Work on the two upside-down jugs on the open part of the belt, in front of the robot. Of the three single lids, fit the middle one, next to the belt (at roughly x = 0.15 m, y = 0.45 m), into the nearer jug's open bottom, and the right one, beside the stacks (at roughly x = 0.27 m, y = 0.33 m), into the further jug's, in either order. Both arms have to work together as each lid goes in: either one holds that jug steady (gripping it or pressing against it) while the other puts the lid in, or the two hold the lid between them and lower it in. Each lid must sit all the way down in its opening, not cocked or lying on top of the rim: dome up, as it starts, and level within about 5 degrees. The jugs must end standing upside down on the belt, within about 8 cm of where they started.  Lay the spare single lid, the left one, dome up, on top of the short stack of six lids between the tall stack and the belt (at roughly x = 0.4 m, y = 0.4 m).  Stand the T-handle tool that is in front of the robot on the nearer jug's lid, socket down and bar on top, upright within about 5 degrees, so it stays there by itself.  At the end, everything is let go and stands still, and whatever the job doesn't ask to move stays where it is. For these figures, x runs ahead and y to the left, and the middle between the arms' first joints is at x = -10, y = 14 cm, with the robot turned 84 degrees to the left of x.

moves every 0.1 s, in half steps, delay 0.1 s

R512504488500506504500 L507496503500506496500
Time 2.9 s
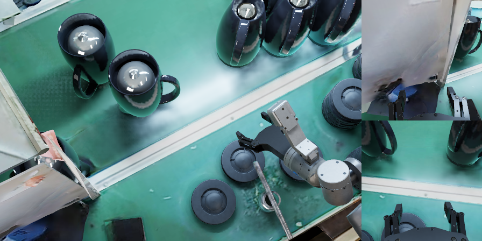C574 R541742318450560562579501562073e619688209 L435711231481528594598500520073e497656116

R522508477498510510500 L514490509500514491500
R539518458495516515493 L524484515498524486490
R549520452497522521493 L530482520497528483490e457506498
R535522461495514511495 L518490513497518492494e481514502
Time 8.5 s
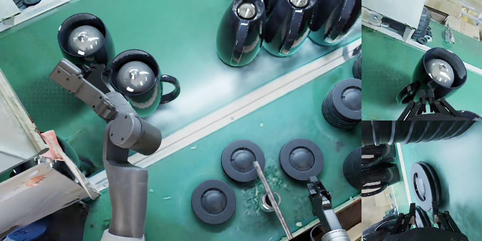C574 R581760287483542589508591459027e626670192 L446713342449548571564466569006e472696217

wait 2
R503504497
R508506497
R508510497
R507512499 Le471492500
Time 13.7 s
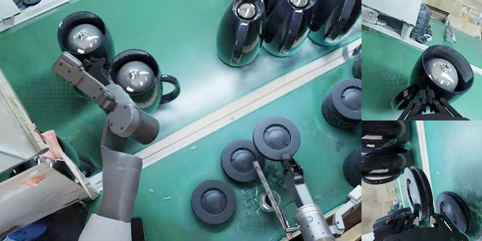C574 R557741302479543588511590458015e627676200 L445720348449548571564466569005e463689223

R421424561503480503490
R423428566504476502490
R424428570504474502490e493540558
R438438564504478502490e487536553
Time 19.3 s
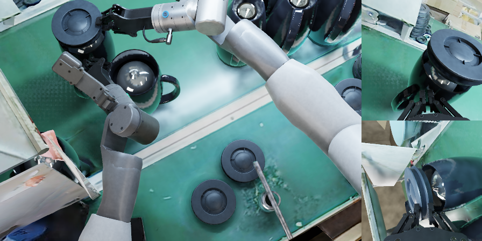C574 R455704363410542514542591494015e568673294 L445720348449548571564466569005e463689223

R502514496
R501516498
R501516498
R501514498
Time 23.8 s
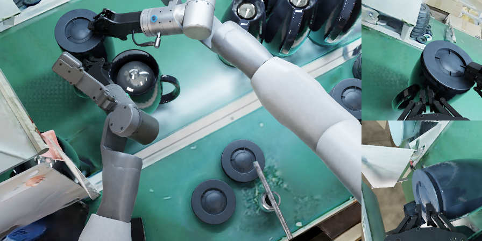C574 R448708363410541513540591493008e560668295 L445720348449548571564466569005e463689223

R505510504
R505512504
R505514504
R500500500500500500500
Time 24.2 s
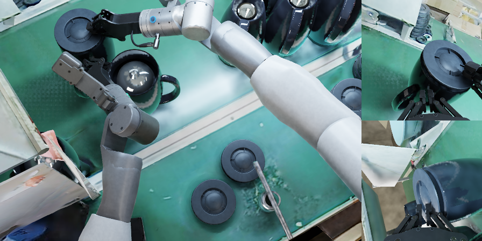C574 R448708363409540513540591494006e560667295 L445720348449548571564466569005e463689223

R500500500
R502500501
hold
hold
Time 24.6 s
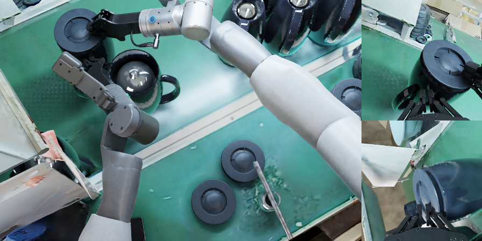C574 R448708363410541513541591494006e561667295 L445720348449548571564466569005e463690222

hold
R509490500 L508488484499502502500
R513480500503500499500 L516474465499506506500
R520474500509498500506 L526460459498512514500
R523474497513496500506 L531454457497516521500
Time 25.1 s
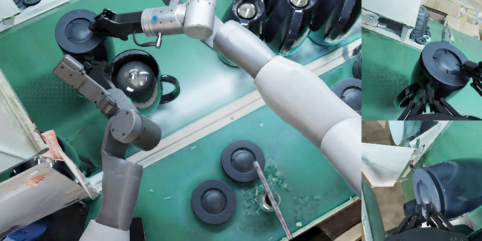C574 R450706363410542513542591496008e564669295 L447715343449546573568470567005e460691219

R523480497512496499500 L528456467499514517500
R522484495512496497506 L533460467497516521500
R525484494515496496505 L536454464497518525500
R520490496512496497500 L530470474497514516500
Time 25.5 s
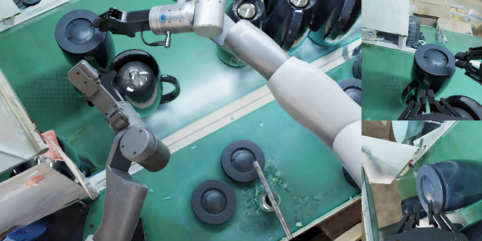C574 R455703362411543514544590506016e571672296 L454705336451539578579483558005e456692213

R520492494512496497505 L530476472496514518505e498510475
R526490492515494496505 L538472465496520527505e495512467
R533492491517494497508 L547484460496524529505
R534494489517494497505 L547496460496524529500
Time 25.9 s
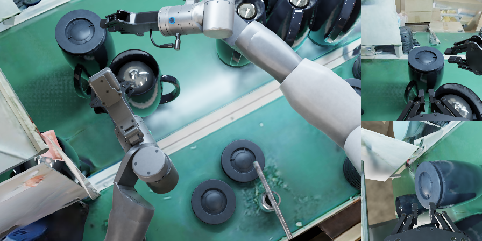C574 R460701360411544516546587516022e578674296 L461699330455533583588498548010e453693207

R533494486518492495508 L549514461496524529500
R533492486518492495505 L551526462496526529500e485504456
R532494484517492497508 L551544462495526526500e490504456
R533498482516494499505 L550556463494524523500
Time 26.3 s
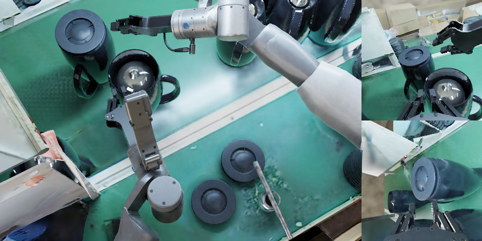C574 R467700358412545517548583529030e586675295 L471703323465526590593518531011e449692200

R521500488512496499500 L531540477495514515500
R520498489510496498505 L530540478496516514500
R526496488514494498505 L537546477496520518500
R523498489512496499500 L530546478495516515500
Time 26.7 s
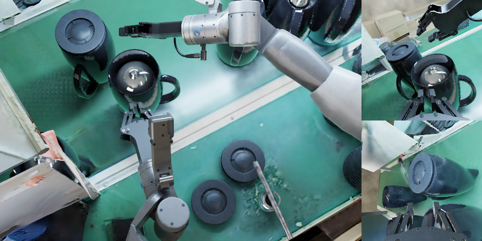C574 R472700356412544518548579538037e593676294 L478711319474524593593531518011e446691195

R522502486510496498505 L533544482495518515505
R525500483514494498505 L538550480495522520505
R523500489512494499500 L530544483495516515500
R522502486510494498505 L532544484498518514500
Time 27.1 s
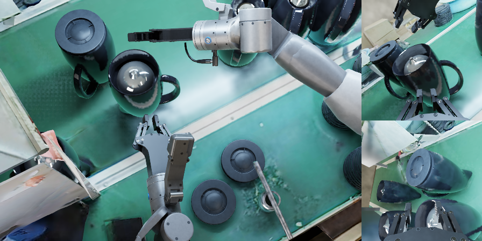C574 R477701353412544519548575545042e599676293 L485720315483525595591541505015e444690194

R527502484514494498505 L541548482498524519500
R519502487512496499500 L527544484495516515500e500502491
R520506485510496498505 L531538486498518514500e501502494
R525506479514492498505 L542544484498524519500
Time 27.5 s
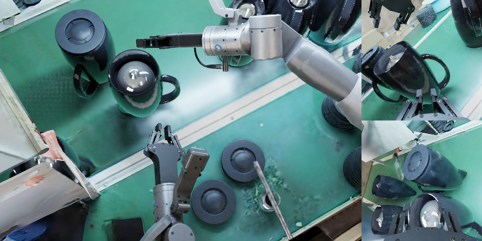C574 R481701351412544519547571553047e605676291 L492727313494523597585552493015e442689194

R532510477517492497508 L551552480496530522505
R531512477517492497505e537502482 L547546484498530523505
R527514475517492497507e533502482 L542542486500530524505
R525516474514492498505 L540540485500530524500
